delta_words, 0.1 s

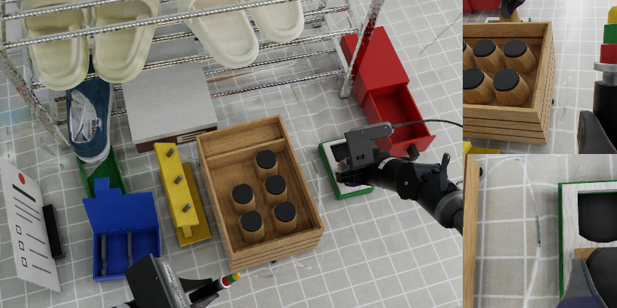R 247 913 425, -23 83 51, 96 10 27, 38. L -38 766 149, 74 51 43, 41 15 -90, 16. Camera 997, 0 90 44, 100 0 0

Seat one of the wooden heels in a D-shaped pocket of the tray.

R right 0 tipaway 0 close 38 L tipaway 0 close 16
